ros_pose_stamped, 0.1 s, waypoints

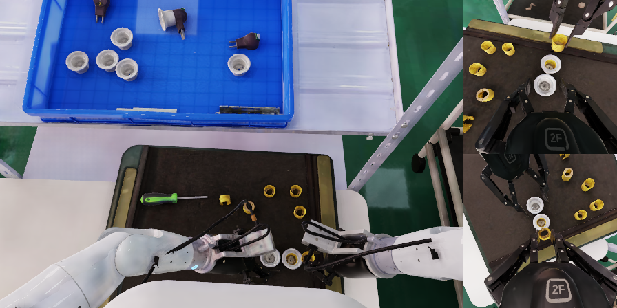R 418 -191 106, 13 38 -91, 94 -33 0, 23. L 424 -112 51, 19 -64 -74, -96 -29 0, 65. Camera 222 -29 1033, 43 3 -90, 7 -100 0
right_pose: {position: {x: 0.4182, y: -0.1906, z: 0.1065}, orientation: {x: -0.799, y: -0.564, z: -0.168, w: 0.119}}
right_gripper: {position: 0.0232}
left_pose: {position: {x: 0.4238, y: -0.1117, z: 0.0513}, orientation: {x: 0.749, y: -0.557, z: 0.287, w: 0.216}}
left_gripper: {position: 0.0651}

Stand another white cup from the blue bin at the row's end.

right_pose: {position: {x: 0.4181, y: -0.1906, z: 0.1064}, orientation: {x: -0.799, y: -0.564, z: -0.168, w: 0.119}}
right_gripper: {position: 0.0113}
left_pose: {position: {x: 0.4249, y: -0.1114, z: 0.0784}, orientation: {x: 0.749, y: -0.557, z: 0.286, w: 0.217}}
left_gripper: {position: 0.0655}
